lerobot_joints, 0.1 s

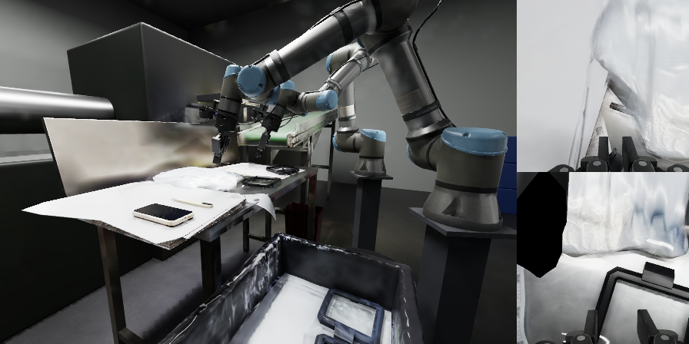R joints -48 -103 -114 -33 81 38, 559 -41 136, 37 10 -92, 5 -100 -8, 36. L joints -95 -117 -91 -47 91 0, 693 123 132, 27 -1 -96, -7 -100 -1, 14. Camera 452 901 238, 11 -98 -18, -99 -11 0
{"right_j1.pos": -48.1, "right_j2.pos": -103.1, "right_j3.pos": -114.0, "right_j4.pos": -33.2, "right_j5.pos": 81.2, "right_j6.pos": 38.2, "right_grip.pos": 41, "left_j1.pos": -94.6, "left_j2.pos": -117.4, "left_j3.pos": -91.2, "left_j4.pos": -47.1, "left_j5.pos": 91.5, "left_j6.pos": -0.4, "left_grip.pos": 16}

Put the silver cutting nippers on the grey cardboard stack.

{"right_j1.pos": -47.3, "right_j2.pos": -109.7, "right_j3.pos": -100.6, "right_j4.pos": -53.6, "right_j5.pos": 83.0, "right_j6.pos": 55.1, "right_grip.pos": 42, "left_j1.pos": -87.5, "left_j2.pos": -120.4, "left_j3.pos": -92.3, "left_j4.pos": -42.4, "left_j5.pos": 86.5, "left_j6.pos": 16.4, "left_grip.pos": 0}
